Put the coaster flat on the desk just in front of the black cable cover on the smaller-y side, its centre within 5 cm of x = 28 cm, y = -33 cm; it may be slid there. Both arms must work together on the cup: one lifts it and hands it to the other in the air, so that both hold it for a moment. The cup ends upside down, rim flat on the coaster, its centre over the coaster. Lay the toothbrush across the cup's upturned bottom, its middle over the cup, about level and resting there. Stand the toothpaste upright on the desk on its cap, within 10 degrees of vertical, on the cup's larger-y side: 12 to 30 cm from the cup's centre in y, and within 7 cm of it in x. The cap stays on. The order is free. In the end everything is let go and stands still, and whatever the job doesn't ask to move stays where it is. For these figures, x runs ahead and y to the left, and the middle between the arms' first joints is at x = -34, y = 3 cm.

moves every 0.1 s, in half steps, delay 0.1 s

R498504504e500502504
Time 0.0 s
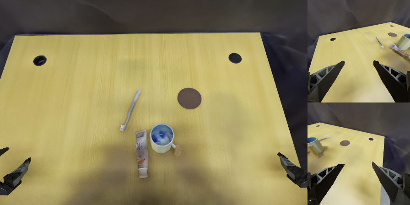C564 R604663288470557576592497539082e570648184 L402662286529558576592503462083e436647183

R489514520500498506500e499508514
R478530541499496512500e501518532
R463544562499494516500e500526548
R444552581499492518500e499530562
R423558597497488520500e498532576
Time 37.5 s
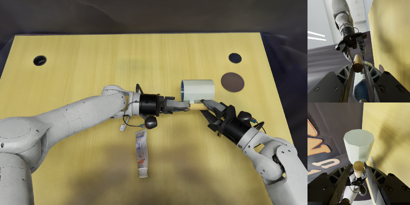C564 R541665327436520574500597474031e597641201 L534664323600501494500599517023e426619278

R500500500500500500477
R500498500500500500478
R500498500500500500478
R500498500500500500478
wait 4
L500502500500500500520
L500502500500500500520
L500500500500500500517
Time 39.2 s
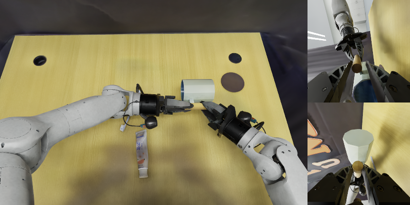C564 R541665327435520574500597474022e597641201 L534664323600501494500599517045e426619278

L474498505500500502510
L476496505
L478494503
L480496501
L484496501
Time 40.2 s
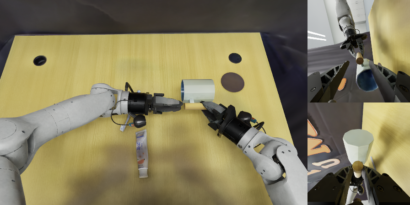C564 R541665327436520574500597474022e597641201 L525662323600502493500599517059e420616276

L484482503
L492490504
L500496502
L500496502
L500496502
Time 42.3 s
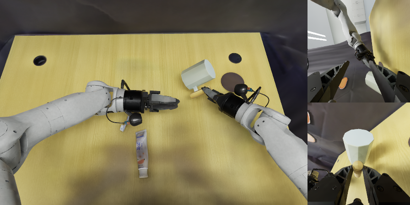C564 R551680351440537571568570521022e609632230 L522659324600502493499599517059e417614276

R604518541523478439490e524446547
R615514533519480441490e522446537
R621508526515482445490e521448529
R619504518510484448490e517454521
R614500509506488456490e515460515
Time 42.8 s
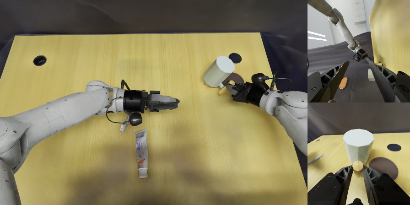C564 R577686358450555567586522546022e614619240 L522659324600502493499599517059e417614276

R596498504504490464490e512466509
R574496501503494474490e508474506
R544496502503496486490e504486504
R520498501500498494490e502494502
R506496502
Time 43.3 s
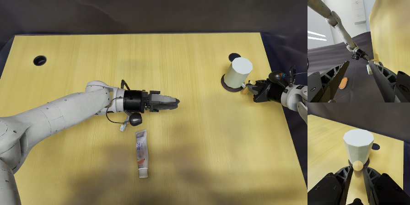C564 R596686358460564565585501552022e617613242 L522659324600502493499599517059e417614276

R500496504
R500496502
R498498502
R498498502
hold
R500496502
R500498502
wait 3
R500512500
R500524500
R500530498
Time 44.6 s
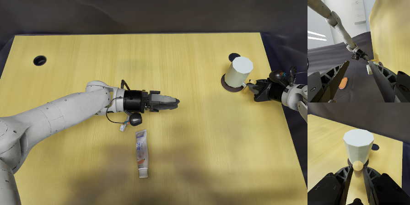C564 R596687359460564566585500552022e617613243 L522659324600502493499599517059e417614276

R500526496
R500518498
R500512498500500500518
R500508496500500500518
R500506496498500500515
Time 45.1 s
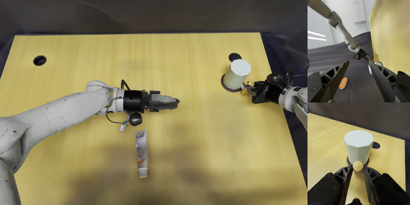C564 R596690359460564566585500552030e615615244 L522659324600502493499599517059e417614276

R500506496
R500504496
R500504498
R500504498
R506496490500500500521
R511486482500500500521
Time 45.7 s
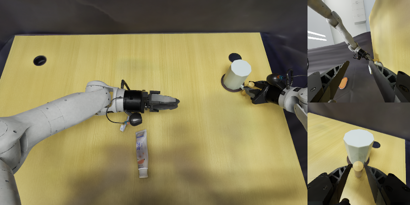C564 R596691359460564565585500552043e616614243 L522659324600502493499599517059e417614276

R513480479500500500512
R511480480
R511482478
R513482479
R513482481
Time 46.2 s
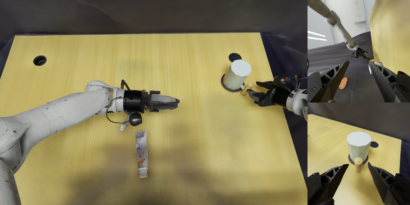C564 R599686354460564565585500552059e619610239 L522659324600502493499599517059e417614276

R511482480
R507488488
R502496494
hold
hold
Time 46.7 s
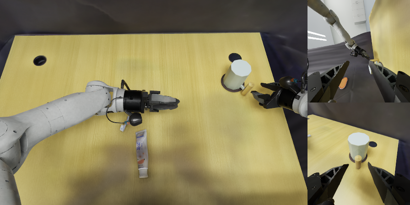C564 R601683351460564565585500552059e620607236 L522659324600502493499599517059e417614276

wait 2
L504500500500498498500e502504500
L518494501498496492500e504514496
L538486498497492486500e510528492
L558478497493486480500e513542487
L568468497487480473500e515554479
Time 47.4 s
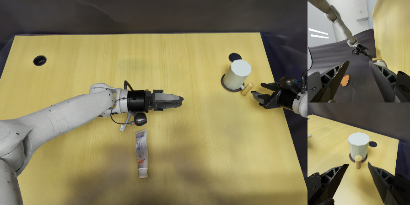C564 R601683351460564565585500552059e621607236 L527657325600495499505598516059e419618274

L568460503483476469500e519564471
L561454513478470467500e522570461
L549452528470462465500e524576451
L530458539460458464500e527580439
L504470552452456466500e527580429
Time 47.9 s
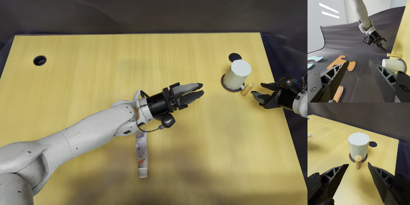C564 R601683351460564565585500552059e621607236 L540645332591472530529596503059e423633266

L475488561446454465500e528578417
L445514564437452467500e530574407
L421546558431454467500e529566397
L400572547427458467500e529556391
L387598529423460468500e529546385
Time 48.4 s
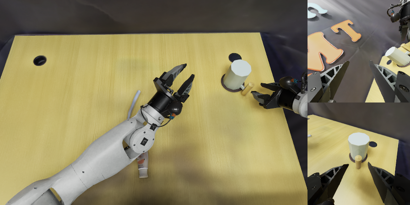C564 R601683351460564565585500552059e621607236 L528647349560480577558577475059e430650245

L376616504423464468500e528536381
L377626478427468469500e527524383
L378628458431470471500e525514387
L387620439437474471500e525504393
L397608427445478471500e523498401
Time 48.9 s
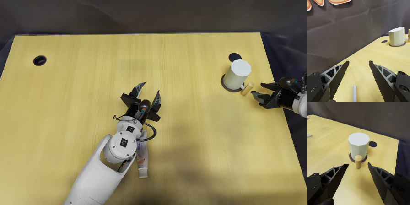C564 R601683351460564565585500552059e621607236 L498675347535523591584535458059e436657218

L410596422451480476500e520492411
L425578424459484478500e518488425
L443558433469486483500e513488441
L456542448477490487500e510490456
L478526467486494491500e507494472
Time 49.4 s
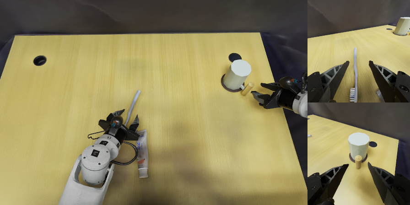C564 R601683351460564565585500552059e621607236 L479694331530549582593504464059e440655200

L489512485494496498500e505496488
L498506494
hold
hold
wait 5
L500506500500500500477
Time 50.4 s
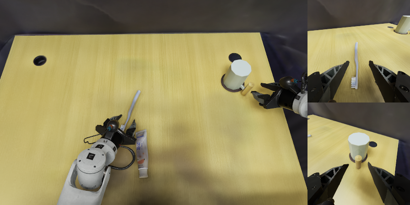C564 R601683351460564565585500552059e621607236 L477696328529551581594500466059e441654197

L500512500500500500477
L500514500500502500487
L500512500
L500508502
L500506502
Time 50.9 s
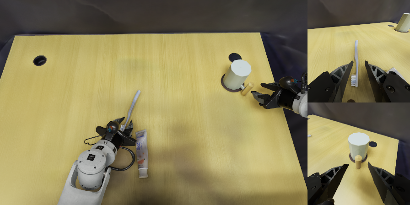C564 R601683351460564565585500552059e621607236 L476699327530552580594500465037e441654197

L500506502
L500506502
L500506502
L502504504
L502506504
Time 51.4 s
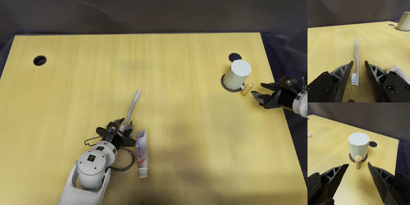C564 R601683351460564565585500552059e621607236 L476701327530552580594500465037e441654197

L502504502
L502506502
L502506502
L502506502
L502504502
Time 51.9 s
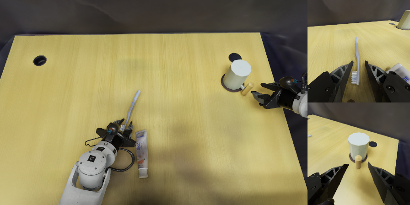C564 R601683351460564565585500552059e621607236 L476703327530552580594500465037e441655198

L502502502
L504500502
L504498502
L504496504
L502496504
L502498502
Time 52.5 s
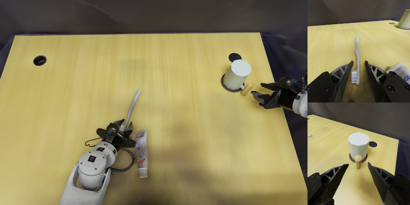C564 R601683351460564565585500552059e621607236 L476704328530552580594500465037e441655198

hold
hold
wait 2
L500498500500500500463
L500498500500500500463
L500500500500500500478
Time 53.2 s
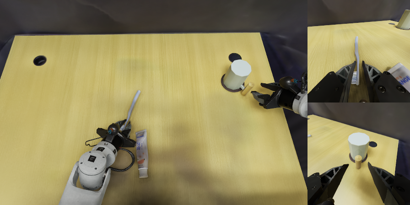C564 R601683351460564565585500552059e621607236 L476703328530551580594500465006e440655198

L500500500500500500494
L500500500500500500494
L500500500500500500494
L500488500
L500476500
L500468500
L498472498
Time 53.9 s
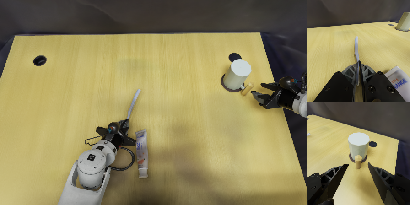C564 R601683351460564565585500552059e621607236 L476700328530551580594500465006e440655198

L498484498
L498496498
hold
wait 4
L508498504500500498494e502502506
L531494515500502492494e507508518
